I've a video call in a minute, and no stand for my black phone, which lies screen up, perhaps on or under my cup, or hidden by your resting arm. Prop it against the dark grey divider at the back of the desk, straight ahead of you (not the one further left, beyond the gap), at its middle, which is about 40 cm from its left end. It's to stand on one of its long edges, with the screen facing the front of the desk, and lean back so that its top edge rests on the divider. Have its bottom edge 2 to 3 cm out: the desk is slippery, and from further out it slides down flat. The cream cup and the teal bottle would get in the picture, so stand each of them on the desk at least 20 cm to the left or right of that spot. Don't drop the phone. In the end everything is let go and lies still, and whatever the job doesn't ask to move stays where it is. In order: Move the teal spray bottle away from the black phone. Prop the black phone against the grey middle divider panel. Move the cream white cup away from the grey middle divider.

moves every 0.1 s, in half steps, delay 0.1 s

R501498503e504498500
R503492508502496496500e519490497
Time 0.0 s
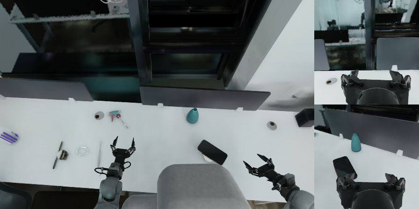C561 R620779322466559573592504540090e589756197 L453771347513530594599501486090e435755190

R508486518503492493500e538480496
R511480526505488489500e559468494
R509474536507484488500e577456497
R505468545507480488500e591442500
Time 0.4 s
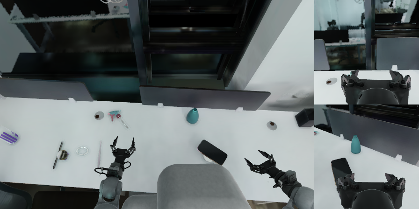C561 R621775326464557574589497545090e597752196 L453771347513530594599501486090e435755190

R500466554505478487500e605430508
R489464563507476488500e612416516
R477466571506474490500e616404528
R465472574506474492500e616394543
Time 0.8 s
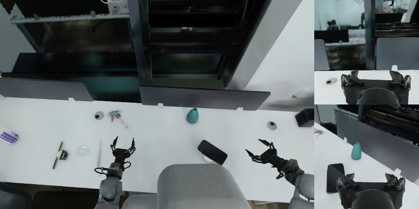C561 R620767339458555572581487557090e616738199 L453771347513530594599501486090e435755190

R454474581505474493500e613386562
R440484583503474499500e605380580
R429494588501478503500e595378600
R423508587498482506500e580382615
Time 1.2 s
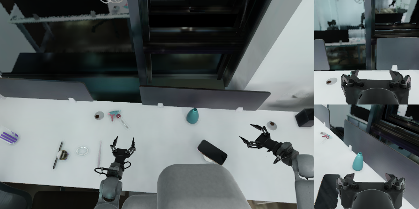C561 R611760356447550568571482568090e636717211 L453771347513530594599501486090e435755190

R414522584495484507500e563388632
R411534585493488508500e547398645
R406548580491492507500e528410654
R409558575489494506500e509424657
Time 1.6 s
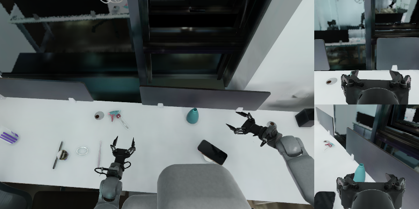C561 R595762374439546564568488573090e648697235 L453771347513530594599501486090e435755190

R407572568488498508500e494438657
R411580563489502506500e477454655
R419586551486502503500e467466644
R422580548488504504500e458480634
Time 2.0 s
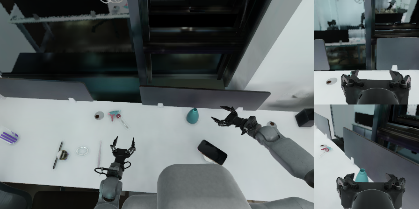C561 R579774389437546563570497572090e646686264 L453771347513530594599501486090e435755190

R430582538490506503500e453490619
R437580528491506501500e453498604
R447572519492504499500e454502585
R455558514492504499500e459506568
